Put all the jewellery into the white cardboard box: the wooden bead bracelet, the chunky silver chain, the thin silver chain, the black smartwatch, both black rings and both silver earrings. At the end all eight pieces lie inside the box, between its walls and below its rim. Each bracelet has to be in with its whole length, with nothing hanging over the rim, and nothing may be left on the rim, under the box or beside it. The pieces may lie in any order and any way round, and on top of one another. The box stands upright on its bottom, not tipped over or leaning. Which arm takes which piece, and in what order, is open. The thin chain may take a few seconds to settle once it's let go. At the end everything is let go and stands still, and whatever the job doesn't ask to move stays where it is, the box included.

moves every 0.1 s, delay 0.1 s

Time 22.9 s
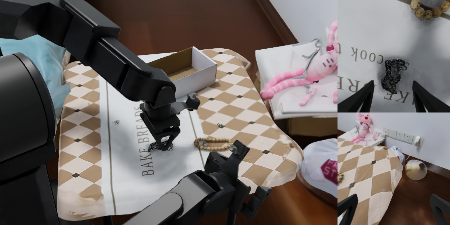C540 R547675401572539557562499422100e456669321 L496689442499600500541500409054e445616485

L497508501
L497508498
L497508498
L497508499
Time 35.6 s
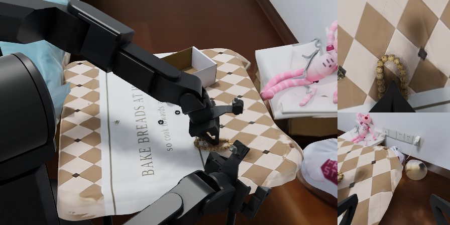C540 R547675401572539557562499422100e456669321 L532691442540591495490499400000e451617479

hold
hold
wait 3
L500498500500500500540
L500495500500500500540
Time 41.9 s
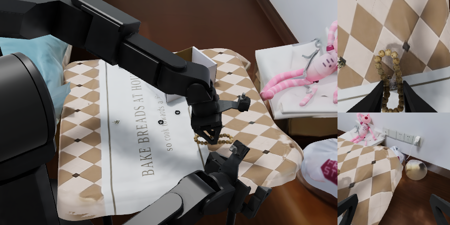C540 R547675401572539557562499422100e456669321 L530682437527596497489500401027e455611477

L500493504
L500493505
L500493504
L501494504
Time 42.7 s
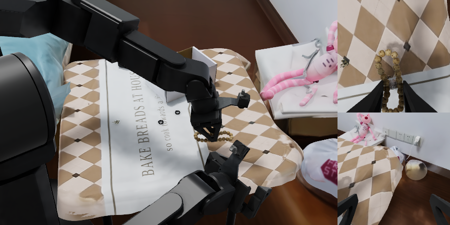C540 R547675401572539557562499422100e456669321 L530680438527596496489499401027e454609478

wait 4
L500489500
L500478500
L502461504502503499490
L501452506503505499490
L499457517504506498490
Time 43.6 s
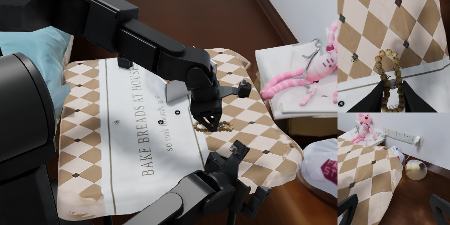C540 R547675401572539557562499422100e456669321 L529670439526597498488501401027e454604481

L495467526504506498490e485481522
L489485544504505499490e476490527
L489494556505506498490
L487498566506506499490
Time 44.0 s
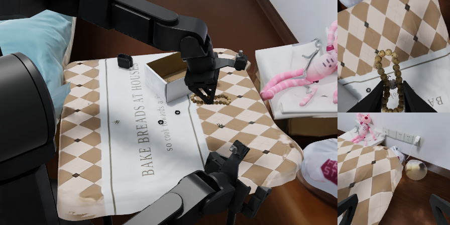C540 R547675401572539557562499422100e456669321 L527658451528596498477505403027e448596490

L488499568508506498490
L488503572508505499490
L486507574508504500490e471498519
L486506578508503499490e472500517
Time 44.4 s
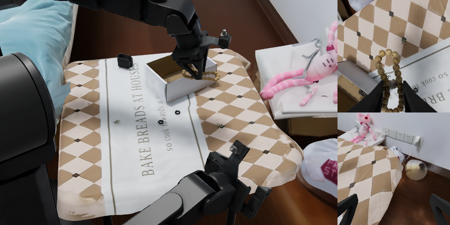C540 R547675401572539557562499422100e456669321 L522657474531595501463513408027e436591501

L486505574505503498490
L486513569506502499490
L488516563506501500490
L491529549507502500490
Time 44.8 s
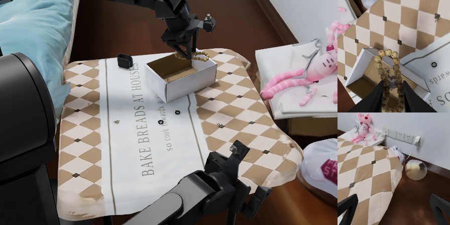C540 R547675401572539557562499422100e456669321 L518658498536593503455520413027e427590506

L492541538506502500490
L491555522503501502490e506528493
L490567511502499504490e511537489
L495558499499498504490
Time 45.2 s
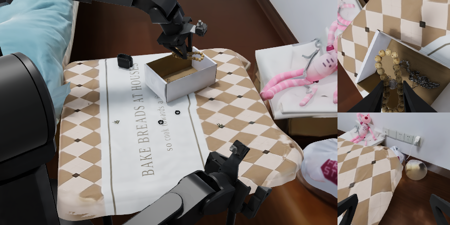C540 R547675401572539557562499422100e456669321 L514675513539592508454527416027e427594505

L502538493
L505517497502501501526
L499512501502500502526
L497512501502500502522
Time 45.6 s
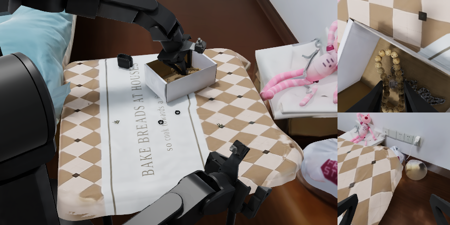C540 R547675401572539557562499422100e456669321 L516681511539592507453526415038e430600503

L497511500501500502505
L497512499
L497512500
L498510497
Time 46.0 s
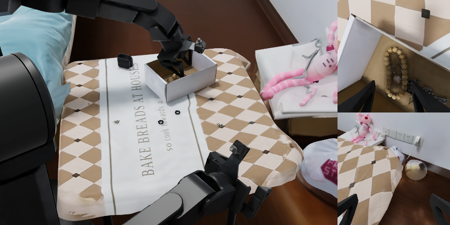C540 R547675401572539557562499422100e456669321 L515683512538592508454527415051e430601503

L500505495
L501501497
hold
hold
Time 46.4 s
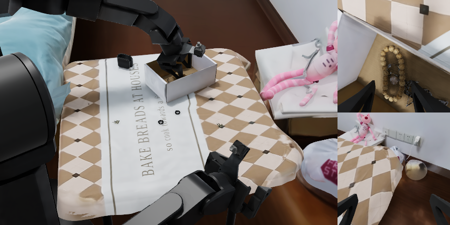C540 R547675401572539557562499422100e456669321 L515684511537593508453526415051e430601503

L500487499
L500473499
L502458489499503499500
L502447486499504499500
L498456474498510503500
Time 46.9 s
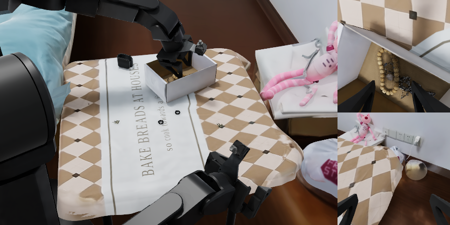C540 R547675401572539557562499422100e456669321 L514677507533594508450525417051e430598503

L496469460498517507500
L495484446498521511495
L495492439499524513495e519498489
L499503439499523511493e525506484
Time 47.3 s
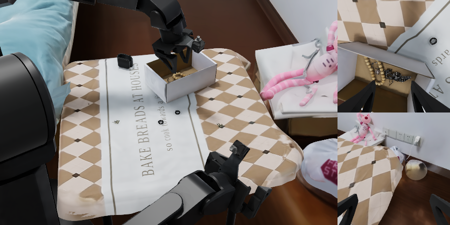C540 R547675401572539557562499422100e456669321 L510668494519598502430515431048e431592504

L502511446498519508500
L496529466500517511495
L495543480502516512500
L498545497503507508500
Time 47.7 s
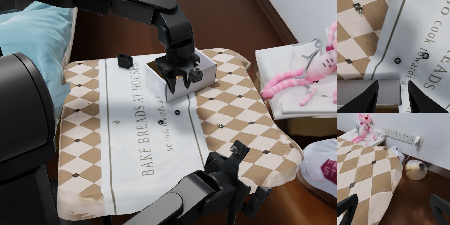C540 R547675401572539557562499422100e456669321 L509675475504600499410503456041e442595496

L499538504501500503500
L498519509
L498505506
L501498502
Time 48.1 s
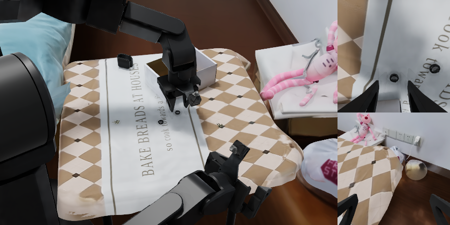C540 R547675401572539557562499422100e456669321 L509687475500600501408500460040e447601490

L501498502
L501498502
L501498501
L501498502
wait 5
L499504500499499501500
L498508500498498503500
L498508500498498502500
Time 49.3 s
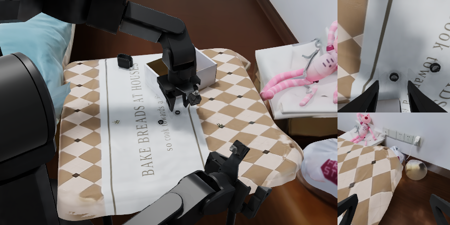C540 R547675401572539557562499422100e456669321 L509688476499600500409499459040e447601489

L499510496
L497512495
L497511496
L497509497
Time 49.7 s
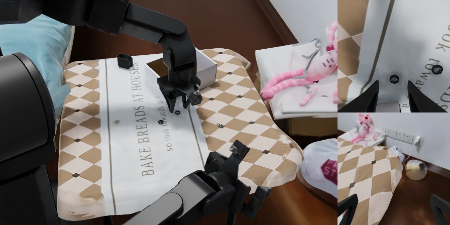C540 R547675401572539557562499422100e456669321 L508690476498600497410497457040e448602489

L498509497
L496510496
L496510496
L495509496
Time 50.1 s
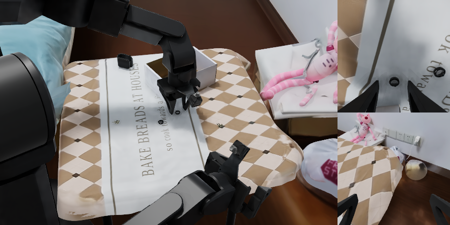C540 R547675401572539557562499422100e456669321 L508691475498600497410497457040e448603488

L496508496
L496507496
L496507496
L496507496501502501468
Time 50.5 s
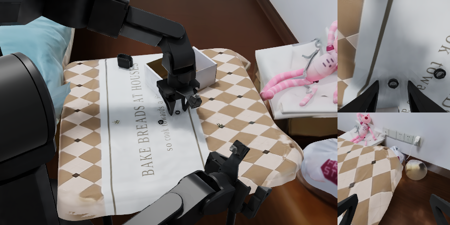C540 R547675401572539557562499422100e456669321 L508691475498600497410497456040e448603488

L496507497501502501468
L495507496501502502482
L495506495500502502495
L496506494500502501495
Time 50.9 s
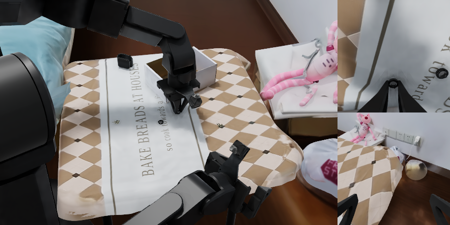C540 R547675401572539557562499422100e456669321 L508691476498600498410498457013e448603488

L496506495500502501495
L496506495
L496506496
L496506496
L496506496
L496506495
L496506495
L496506496
L496506495
L496496496
L496486496
L499466495497500499490
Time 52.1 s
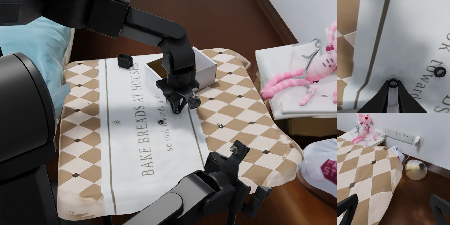C540 R547675401572539557562499422100e456669321 L507691475497600499409497458013e447602489

L502448502497500497490
L504442518498499494504
L505445521498498494500
L501461527497499496500
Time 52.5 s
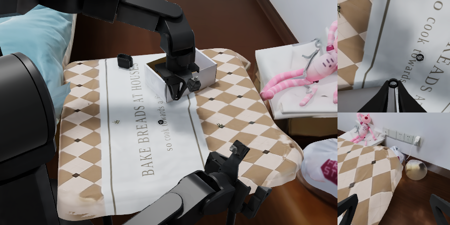C540 R547675401572539557562499422100e456669321 L507676475498600495410496458013e444596494

L501472534497499496490e486489512
L501485549498496496490e488498510
L500495559497494495504
L498511554498492497500
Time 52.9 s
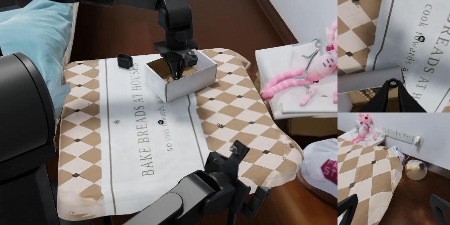C540 R547675401572539557562499422100e456669321 L507667486502599490408498462013e441592497

L498522543497492498500
L497535524497495499490
L502539508498496500490
L503533498500500500504
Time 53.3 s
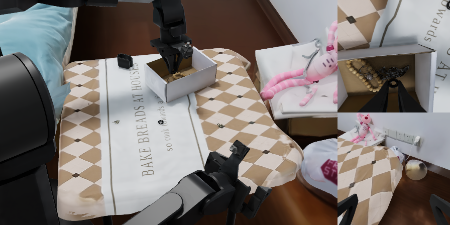C540 R547675401572539557562499422100e456669321 L506677502506599487411500455013e442595496

L502525499
L498512505501499501514
L498504506502498501512
L501499502501499500508
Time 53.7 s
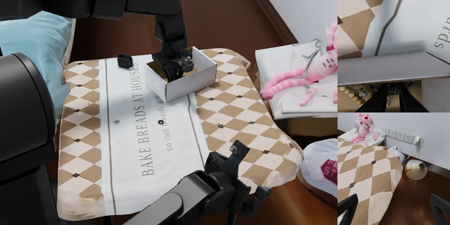C540 R547675401572539557562499422100e456669321 L506686501506599487411499455020e446599491

L502499499e503497498
L502499498
L501498503
L504496500
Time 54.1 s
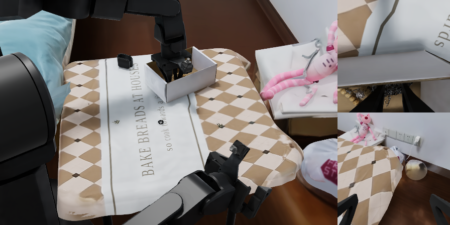C540 R547675401572539557562499422100e456669321 L506687501505599487411498455023e446599491

L503497501
L503497501
L503496501
L502497500
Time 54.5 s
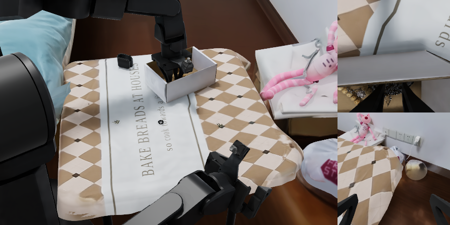C540 R547675401572539557562499422100e456669321 L506687501505599487411499455023e446598491

hold
hold
hold
L500488499
L500475498
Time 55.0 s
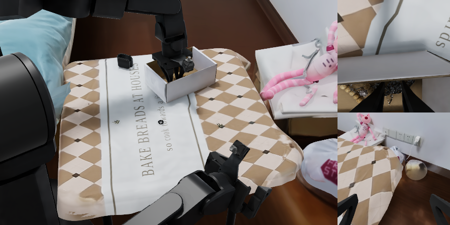C540 R547675401572539557562499422100e456669321 L506686501505599488411499454023e446598492

L500461491
L496456489500501498500
L489469477502505499500
L489480462503507500500
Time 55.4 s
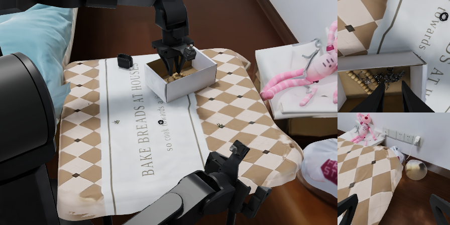C540 R547675401572539557562499422100e456669321 L506671496504599490412499453023e439595498

L485491443503510501509
L480499437504511502509
L478509443503511502510
L479519451502510502506
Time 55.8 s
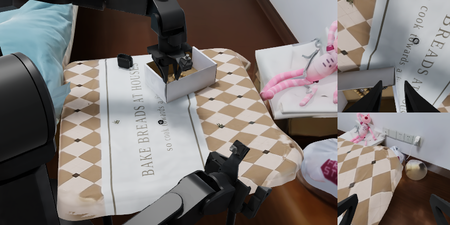C540 R547675401572539557562499422100e456669321 L503667477503600495408501460032e435595501

L481534465503508503506
L486543474504508503500
L491542481501504502500
L496538487
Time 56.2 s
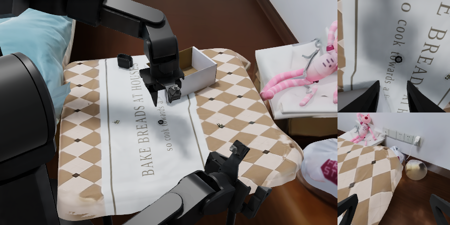C540 R547675401572539557562499422100e456669321 L498679466501600500405501468038e436601499

L496523499
L496511504
L498503502
L498503502
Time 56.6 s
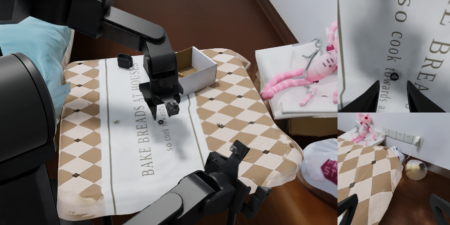C540 R547675401572539557562499422100e456669321 L497686464500600499405500469038e437606497

L498503502
L498503502
L498503502
L499502501
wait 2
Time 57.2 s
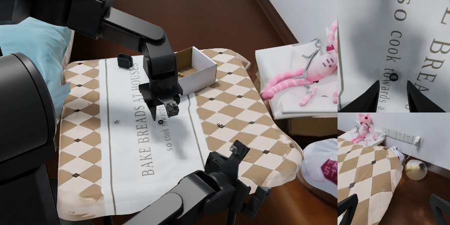C540 R547675401572539557562499422100e456669321 L497687464500600500405500469038e437607497

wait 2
L499506499499500502500
L498510499499500503500
L500509498
L501508494
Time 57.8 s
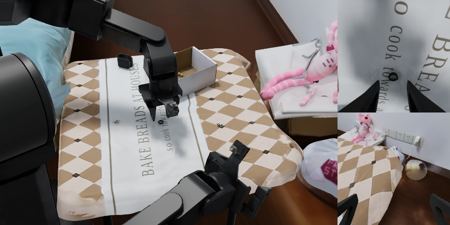C540 R547675401572539557562499422100e456669321 L496689466498600499405497468038e437608496

L501507494
L500505495
L500505496
L500504496
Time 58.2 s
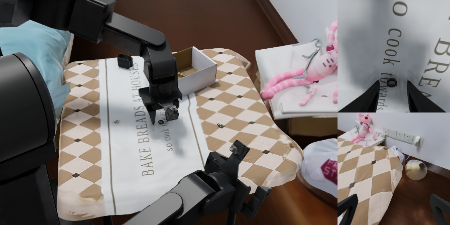C540 R547675401572539557562499422100e456669321 L496691465498600499405498468038e437609495

L499505495
L498505494
L498506494
L497507494
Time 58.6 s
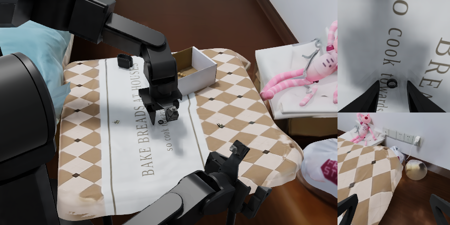C540 R547675401572539557562499422100e456669321 L496691465498600499405498468038e437609495

L497507494
L497507494
L497507494499501501469
L497507494499501501469
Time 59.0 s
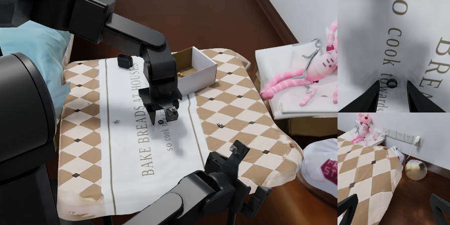C540 R547675401572539557562499422100e456669321 L497691465499600500405499468025e437609495

L495507493499501502483
L495506493499501502495
L495506494499501502495
L495506494499501502495
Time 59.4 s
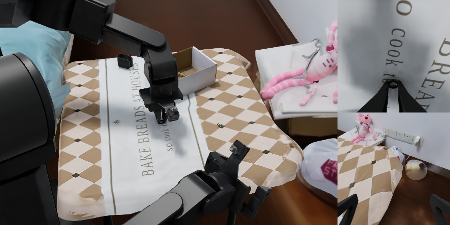C540 R547675401572539557562499422100e456669321 L497691465499600500405499468013e438609495

L495506494
L495506494
L495506494
L495506494
L495506494
L495506494
L495506494
L495506494
L495494494
L495483494
L499461497
L505441500
L511436520502500495490
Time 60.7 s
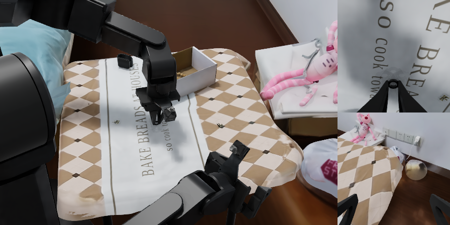C540 R547675401572539557562499422100e456669321 L494686461493600497405492469013e437607496

L511445530502499495490
L510464542501499496490
L513475554501498497490
L518483572503494497490
